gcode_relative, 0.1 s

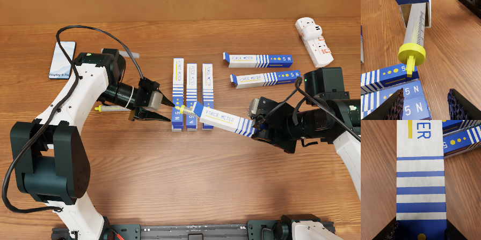R 249 -167 191, 18 49 -86, 94 -34 0, 32. L 317 62 169, -21 -87 -45, -95 29 -10, 39. Camera 68 26 801, 34 0 -94, -3 -100 -1

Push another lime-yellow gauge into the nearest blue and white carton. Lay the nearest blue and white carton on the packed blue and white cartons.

T1 G91 G1 X0.0 Y0.0 Z0.0 A0.0 B0.0 C0.0 S29.6
T2 G91 G1 X0.0 Y-2.3 Z-0.3 A0.0 B-0.3 C-0.3 S37.6
